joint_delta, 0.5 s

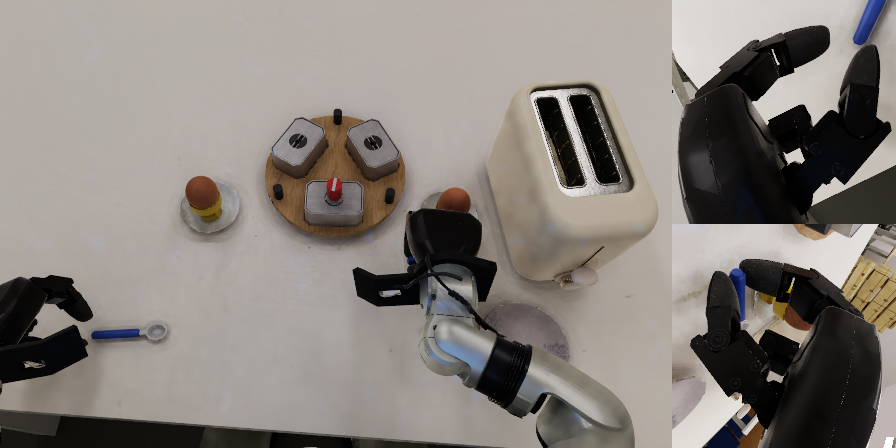R joints -33 -39 62 -15 -36 68 17, 328 -99 32, 8 2 -100, 98 17 9, 10, tips 6 78 128, 5 95 124, -40 44 61. L joints 30 50 24 -2 13 -6 -25, 207 322 42, 5 -42 -90, -99 -11 -1, 21, tips -2 -72 130, -2 -98 132, -41 -42 56. Camera 50 -8 677, 45 3 -89, 6 -100 0

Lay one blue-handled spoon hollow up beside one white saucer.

R443514564558465530534490t500500500i500500500 L500500500500500500500507t500500500i500500500
